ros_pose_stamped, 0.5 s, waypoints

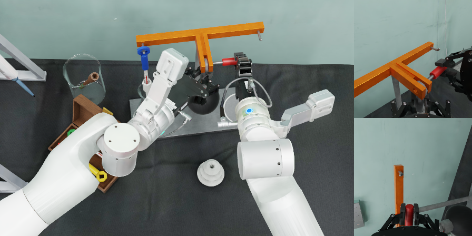R 639 -70 324, 93 12 -34, -33 -7 -94, 14. L 628 -2 294, 81 -54 -25, -56 -83 -1, 14. Camera 106 15 1126, 45 3 -89, 7 -100 0
right_pose: {position: {x: 0.6392, y: -0.0696, z: 0.3244}, orientation: {x: -0.621, y: 0.533, z: -0.384, w: 0.428}}
right_gripper: {position: 0.0143}
left_pose: {position: {x: 0.6278, y: -0.0019, z: 0.2939}, orientation: {x: 0.755, y: -0.232, z: 0.588, w: 0.175}}
left_gripper: {position: 0.0136}

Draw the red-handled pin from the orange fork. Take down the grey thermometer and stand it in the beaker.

right_pose: {position: {x: 0.6403, y: -0.0751, z: 0.3239}, orientation: {x: -0.620, y: 0.533, z: -0.384, w: 0.427}}
right_gripper: {position: 0.0018}
left_pose: {position: {x: 0.6239, y: -0.0029, z: 0.2725}, orientation: {x: 0.755, y: -0.231, z: 0.589, w: 0.175}}
left_gripper: {position: 0.0022}
